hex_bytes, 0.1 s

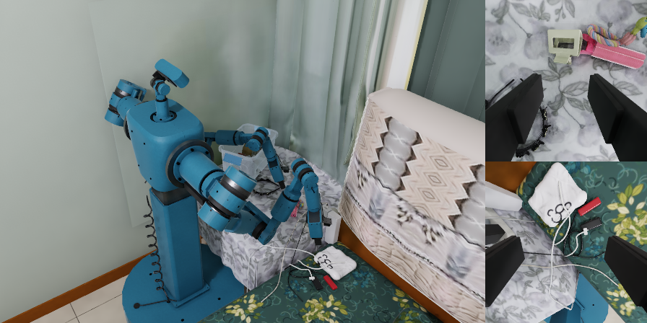R 286 1145 1185, 21 97 14, -10 16 -98, 72. L 185 1214 1593, 34 94 3, 7 1 -100, 40. Camera 1314, 0 56 83, 100 0 0

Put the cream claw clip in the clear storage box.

8008008008008008000007FA80380E800800800778
